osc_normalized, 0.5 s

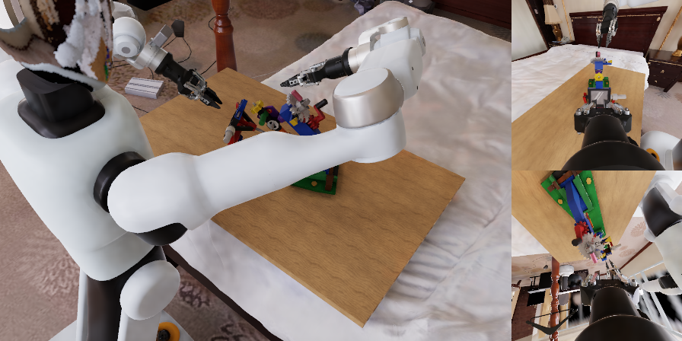R 527 -36 417, -25 81 -53, -97 -18 19, 31. L 438 139 311, 42 -67 -61, -85 -53 0, 22. Camera -198 -616 1003, 52 49 -70, 69 -72 0

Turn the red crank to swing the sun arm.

[0.144, -0.394, 0.015, 0.166, 0.315, -0.439, 0.40, 0.000, 0.000, 0.000, 0.000, 0.000, 0.000, 0.57]
